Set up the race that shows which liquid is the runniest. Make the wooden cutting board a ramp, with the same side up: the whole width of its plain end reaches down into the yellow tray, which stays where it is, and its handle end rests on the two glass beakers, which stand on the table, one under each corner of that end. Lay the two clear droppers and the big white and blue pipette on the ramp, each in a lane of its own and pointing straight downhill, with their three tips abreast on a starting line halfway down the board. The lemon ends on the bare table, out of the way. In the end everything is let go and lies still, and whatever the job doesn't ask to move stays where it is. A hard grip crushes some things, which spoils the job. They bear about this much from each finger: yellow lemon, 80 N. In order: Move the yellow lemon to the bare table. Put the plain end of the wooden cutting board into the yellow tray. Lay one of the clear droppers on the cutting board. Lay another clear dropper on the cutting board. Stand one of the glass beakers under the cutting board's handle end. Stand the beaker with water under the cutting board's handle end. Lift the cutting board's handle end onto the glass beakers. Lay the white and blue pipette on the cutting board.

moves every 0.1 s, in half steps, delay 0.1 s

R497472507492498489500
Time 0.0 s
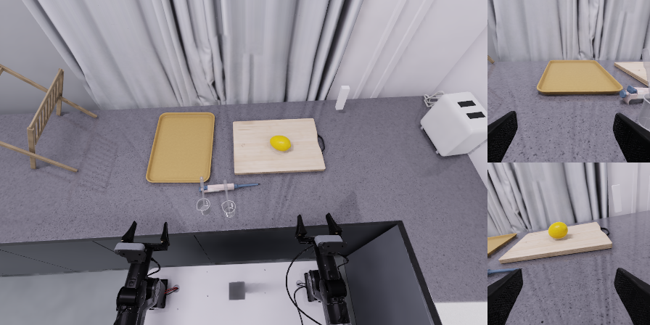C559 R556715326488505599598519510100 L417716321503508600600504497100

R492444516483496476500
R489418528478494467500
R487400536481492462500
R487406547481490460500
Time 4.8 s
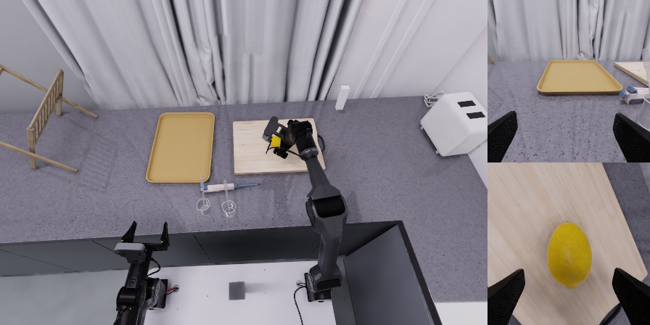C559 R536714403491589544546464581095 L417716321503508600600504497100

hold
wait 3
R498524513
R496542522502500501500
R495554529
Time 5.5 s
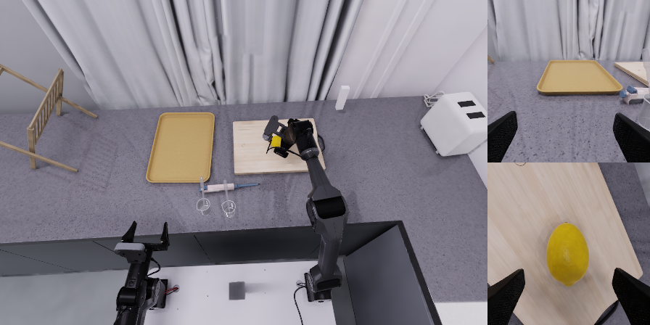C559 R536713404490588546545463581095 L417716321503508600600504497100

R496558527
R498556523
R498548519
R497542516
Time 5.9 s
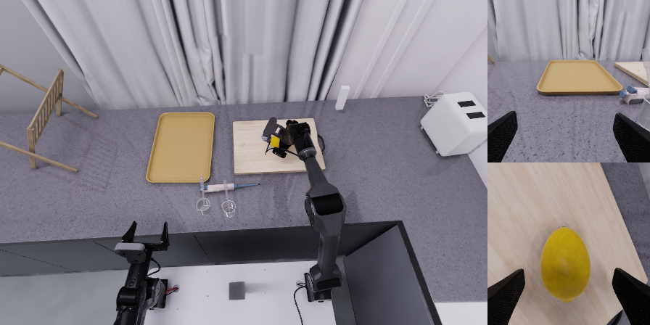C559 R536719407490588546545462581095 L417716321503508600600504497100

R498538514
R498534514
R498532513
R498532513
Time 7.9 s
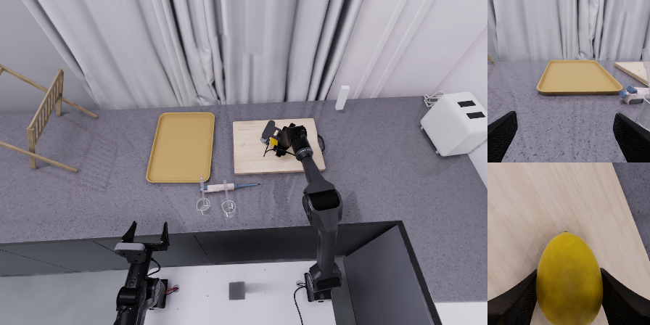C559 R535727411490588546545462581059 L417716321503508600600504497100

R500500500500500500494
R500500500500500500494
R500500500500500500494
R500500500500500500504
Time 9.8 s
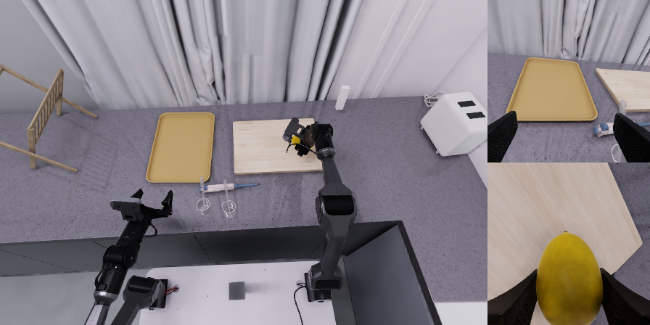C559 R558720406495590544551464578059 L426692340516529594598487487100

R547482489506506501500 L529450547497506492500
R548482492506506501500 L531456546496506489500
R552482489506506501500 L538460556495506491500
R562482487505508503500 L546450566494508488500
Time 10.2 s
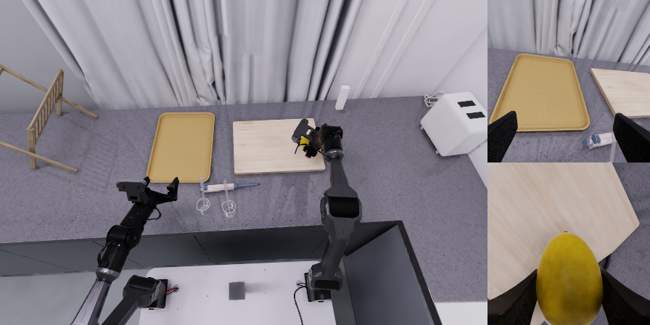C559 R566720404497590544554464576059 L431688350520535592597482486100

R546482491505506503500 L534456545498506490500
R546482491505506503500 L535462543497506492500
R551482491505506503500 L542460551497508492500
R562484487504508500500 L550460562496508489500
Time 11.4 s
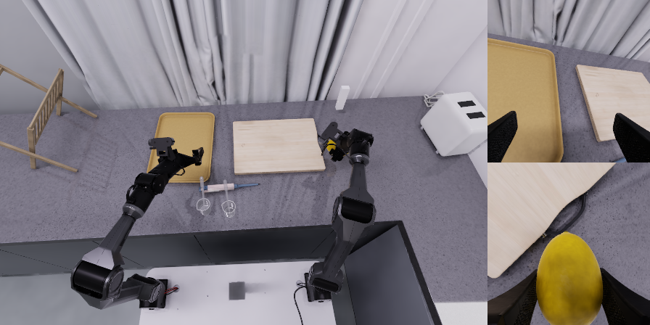C559 R592720399503589545562463569059 L449692380530551581594470484100

R569490486504510502500 L559474548499506488500
R569492486504508502500 L561474545499506488500
R567494490503508504500 L560472542499506488500
R560498491503508504500 L562472538500506487500
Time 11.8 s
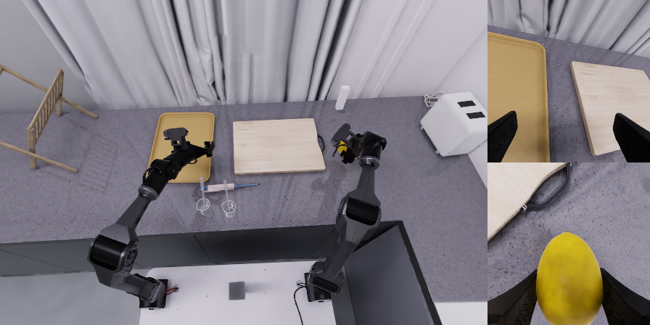C559 R604720396506589546566462565059 L458699391533556576593467484100

R553502492503506504500 L561472536500506487500
R548504492501504503500 L562470532500506487500
R542508496504504502500 L561470529502506487500
R537510498 L563470526502506487500
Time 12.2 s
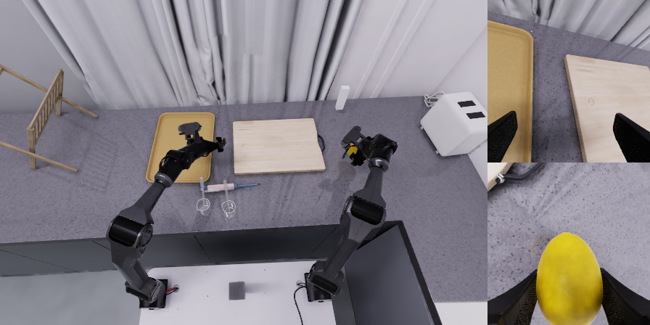C559 R613722394507589545568463563059 L468708400535561571592464485100

R532512498 L561468525502506486500
R528518498 L563466521502506486500
R526524497503502504500 L562466519502504486500
R521526499 L559458515502504486500
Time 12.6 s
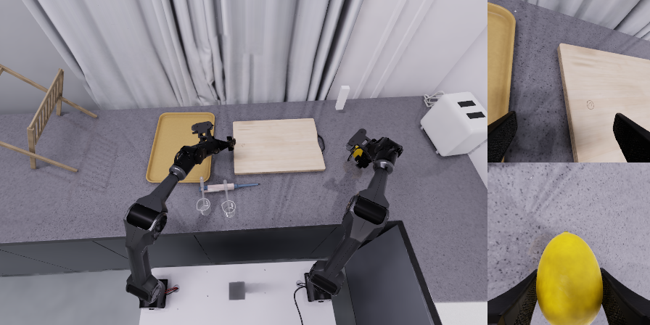C559 R618725393508589546568462562059 L477720407538565566591461486100

R515516501 L544440505506504487500
R511512501 L535430501508504488500
R509510500 L532424498510504489500
R509510500 L532420498511504487500
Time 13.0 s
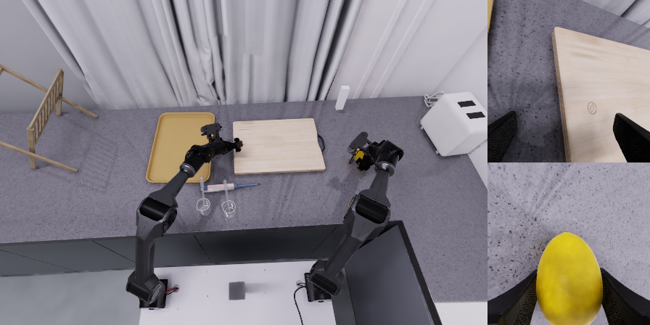C559 R621729393508589546569462562059 L483728410539568562591459487100

R509510500 L531418495511504487500
R506508501 L529412496511504487500
R506504501 L525406494512502488500
R504502502 L522408491510502489500
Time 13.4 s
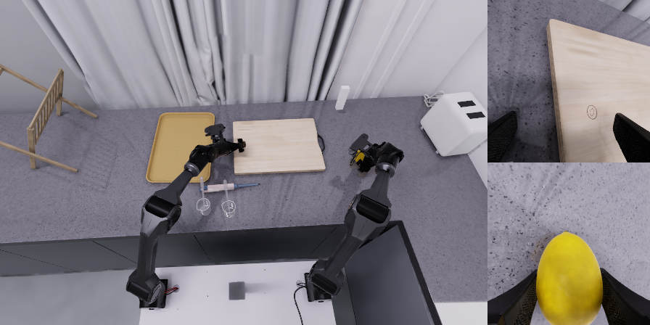C559 R622731392508589546569462562059 L486732412540568561590458487100

R504502500 L523414489510502489500
R504504500 L520418490509504491500
R504504500 L520422490507504490500
R503504499 L517422488507504490500
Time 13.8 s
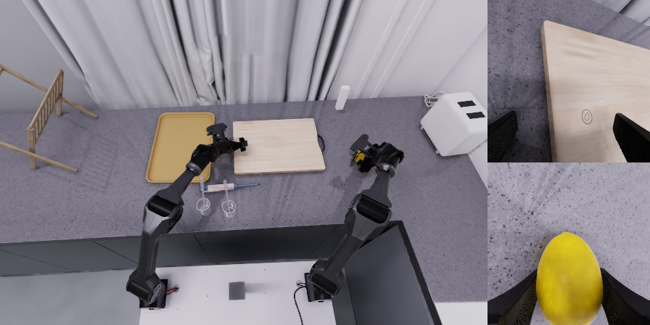C559 R622731392508588546568461562059 L488732413541567561589457487100

R503504499 L514422485506502492500
R503504499 L513422482506502492500
R503504499 L511422481506502492500
R503504499500502504531 L511422481506504492500
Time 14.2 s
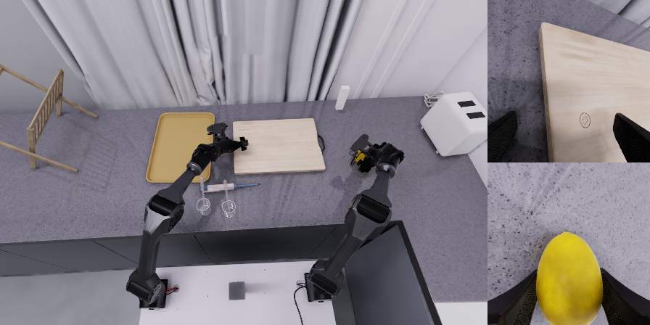C559 R623732393508588547569461562059 L489732414542567562589457487100

R501502498500502504531 L511422481506504492500
R500502500499502502519 L511426481505504494500
L508428488508502493500
L501436498510500494500
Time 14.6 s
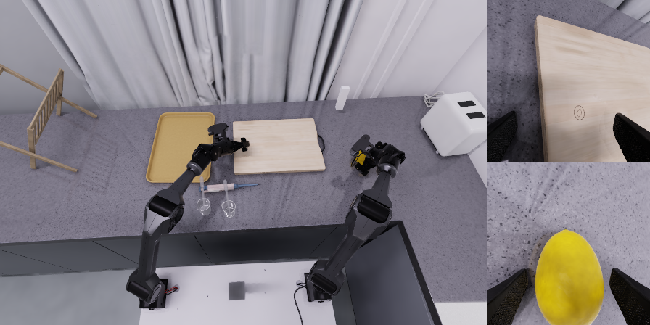C559 R623732392507588547570462561089 L490730411543568559589456487100

L497450505511498496500
L497472507508498497500
L496490505
L497498505
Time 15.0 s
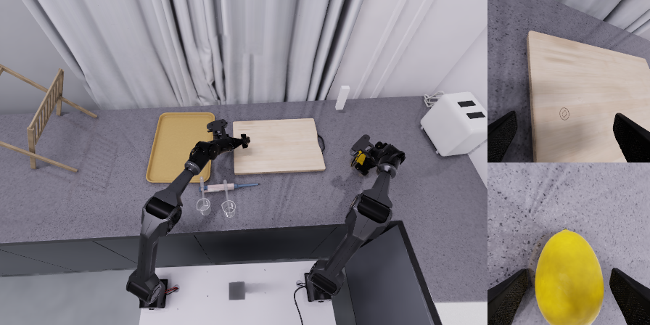C559 R623732392507588547570462561089 L491723411545565561587454485100

L497502505
L496504503
L497504501
L497504501
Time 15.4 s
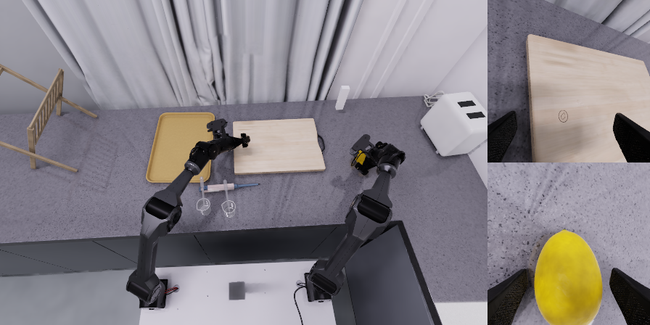C559 R623732392507588547570462560089 L491722411545564562587453485100

L497504501
hold
hold
R497458483
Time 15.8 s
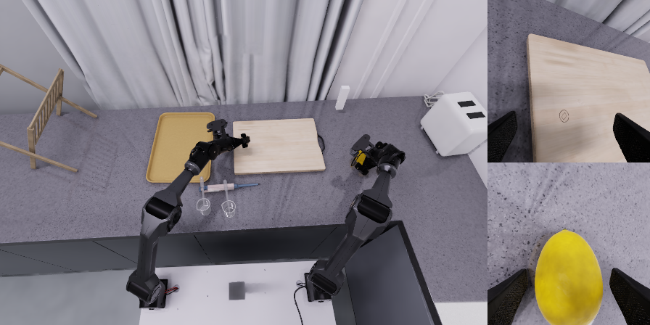C559 R623732392507588547570462560089 L491723411545564563587454485100

R492416470
R468402489505508509494
R448402511510518516494
R434438535513526524488
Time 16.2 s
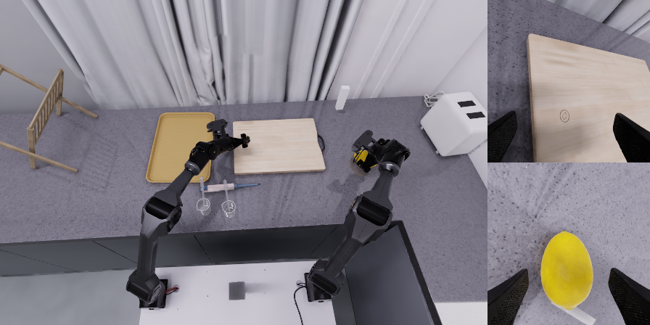C559 R621722391506588546572464559085 L491723411545564563587454485100

R426470549512526526488
R438486546509522522488
R443492550509522522488
R442496556511524523488
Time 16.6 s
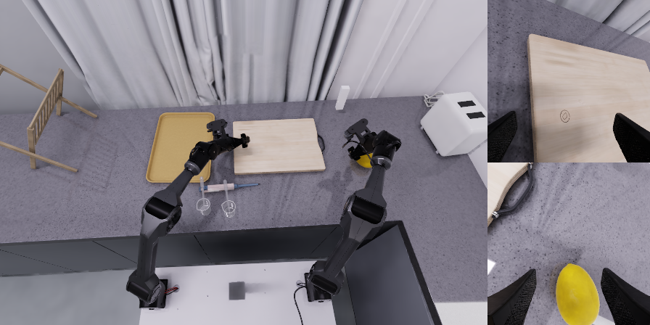C559 R609716398502586550584471547067 L490723411545564563587454485100

R451500552510522520488
R449498555512524521488
R445494560515526520488
R451492556514524518488
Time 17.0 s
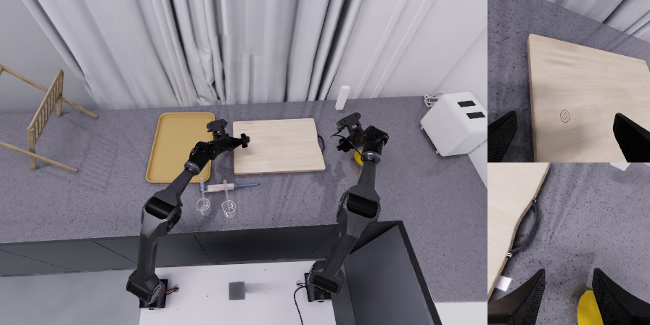C559 R600718406498585553592481534048 L490723411545564563587454485100

R448496557515524520488
R451500556515524520488
R458500551516524519488
R471510537514520513488
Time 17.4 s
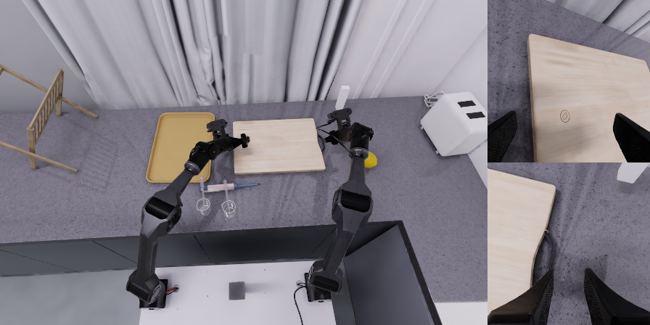C559 R590720413495583556597491521030 L490723411545564563587454485100

R481516526513516511492
R488520516510512507500
R492520512510510507500
R495512511511508505500
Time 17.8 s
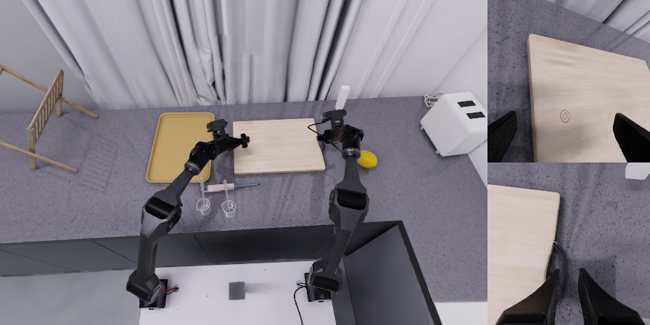C559 R586724417495581558599496513020 L490723411545564563587454485100

R495506511509508504500
R494500513509506504500
R495498511510506503500
R493502510510506503500
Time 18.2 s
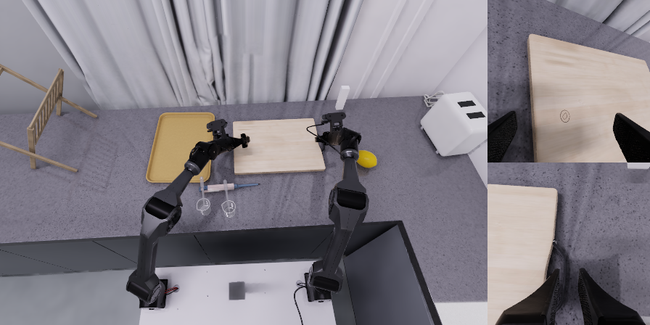C559 R585728417496580559600499509020 L490723411545564563587454485100

R493504510509506504500
R496494509510504503500
R500488509508504502500
R501488507509502500500
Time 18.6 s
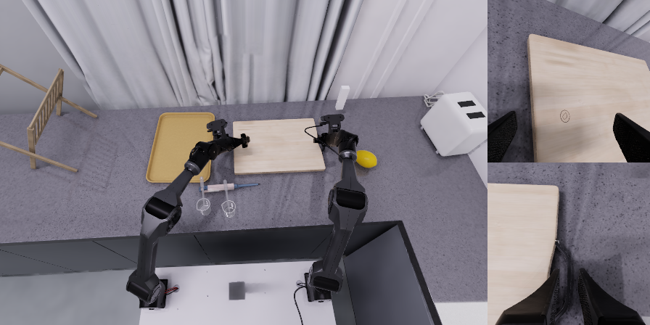C559 R584730417495580560600500507020 L490723411545564563587454485100

R501486507509502500500
R501486507507502499500
R501484507507502499500
R500486504507500499500
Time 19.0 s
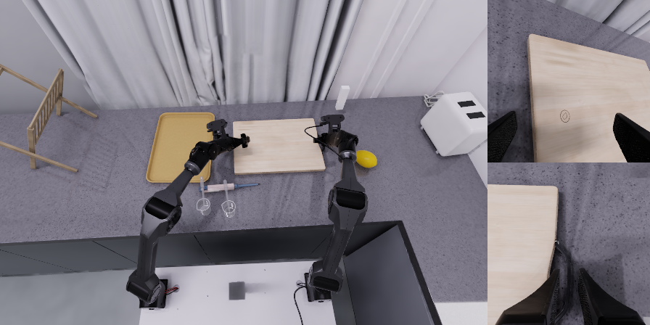C559 R584730418496579561600501507020 L490723411545564563587454485100

R501488503
R501490503
R502490501
R500492500
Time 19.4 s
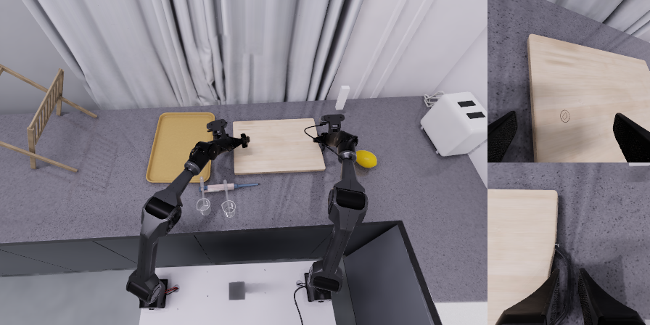C559 R584730418496578562600501506020 L490723411545564563587454485100

R500494500
hold
hold
hold
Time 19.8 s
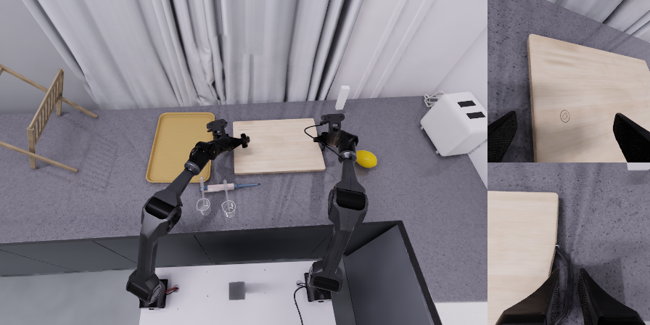C559 R584729418496578563600500506020 L490723411545564563587454485100

hold
R500520500 L506514501501502498500
R500540500 L515528501502504496500
R500552500 L517536501
R501556503 L519538502
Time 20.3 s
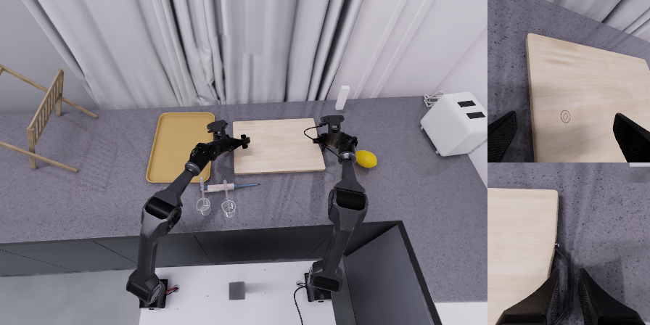C559 R584731418496577563600500507020 L491724411545563563587454483100

R501542503 L520534501
R502532501 L521528497
R500524500 L518520495
R500520500 L516514494
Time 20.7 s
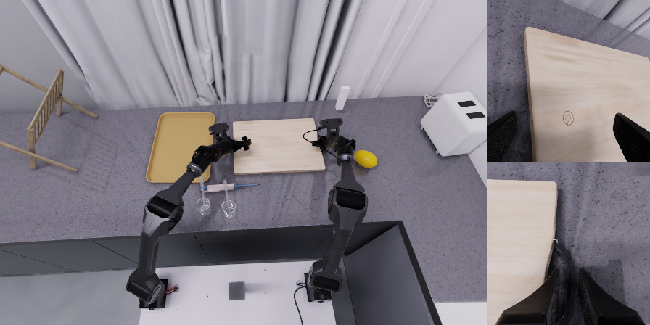C559 R584735418496577564600500507020 L492728412546562563587454483100

R500520500 L512512494
R501520498 L512512494
R501518498 L512512494
R500510500 L512510494
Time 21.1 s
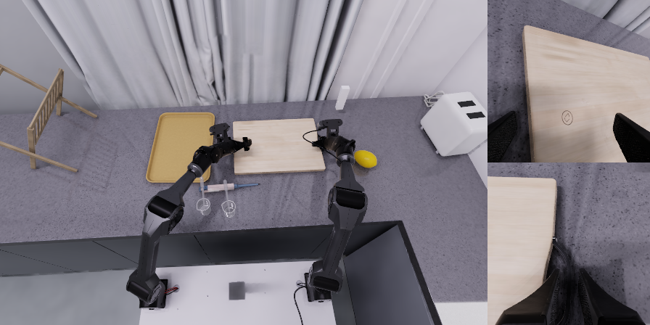C559 R584736418496577564600500506020 L493728412546562563587454482100

R500504500498502499480 L509508495
R498504499498502499480 L505506498
R498502499500502500494
R501502498499502502495
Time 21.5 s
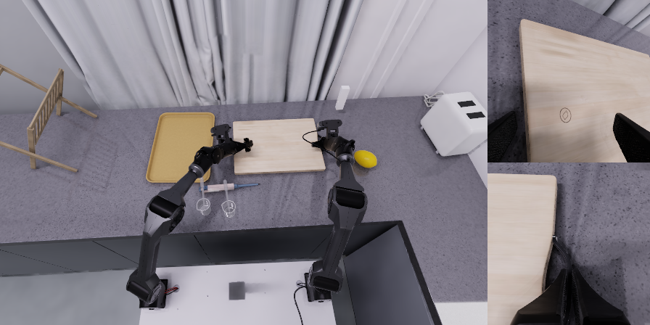C559 R584737418496577563600500507006 L494730411546563562587453483100

R498502499499502502495
R499488497
R501478498
R499472497
